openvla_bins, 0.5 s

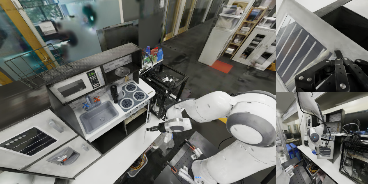R 84 319 907, -81 30 50, -55 -12 -83, 0. Camera 987, -1 -67 -74

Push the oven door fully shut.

50 99 156 128 136 136 0
